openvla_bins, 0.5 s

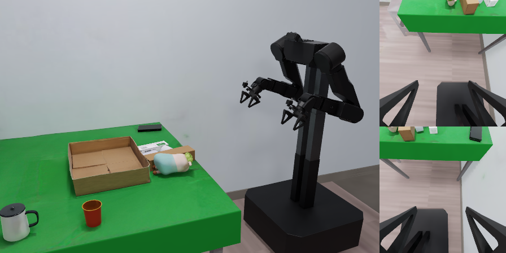R 356 -146 2264, -60 80 4, -38 -33 87, 99. L 525 -7 1880, -60 80 3, -38 -32 87, 99. Base. Camera 827, 0 -94 -34

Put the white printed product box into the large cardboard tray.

128 128 128 128 128 128 253 128 128 128 128 128 128 252 147 125 129
